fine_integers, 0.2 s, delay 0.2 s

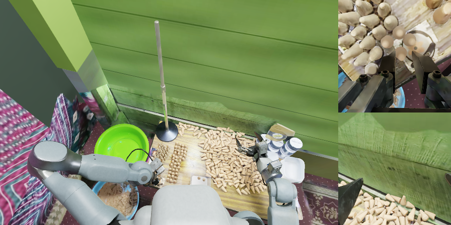R 422 -341 242, 94 23 -25, 24 -97 3, 101. L 263 116 23, 11 -14 -98, -77 -64 1, 20. Camera 25 29 1176, 50 0 -87, -2 -100 -2
42173,-34109,24157,-23651,-3131,-18423,10140,26337,11581,2265,27677,-12883,2422,2048

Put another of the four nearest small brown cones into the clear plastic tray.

42173,-34109,24157,-23651,-3131,-18423,10140,26362,11771,2148,27735,-12927,2405,488
